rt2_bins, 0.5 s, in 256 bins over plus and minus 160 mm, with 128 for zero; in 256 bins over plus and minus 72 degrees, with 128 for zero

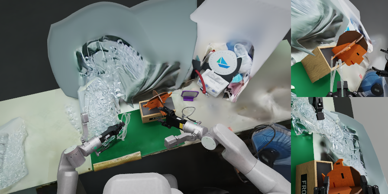R 412 -100 238, 57 74 -37, 56 -2 83, 58. L 402 87 176, 59 -79 -18, -43 -50 75, 3. Camera 73 -12 1133, 44 -2 -90, -6 -100 -1

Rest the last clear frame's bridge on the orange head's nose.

0 124 159 127 97 119 148 33 128 128 128 128 128 128 255
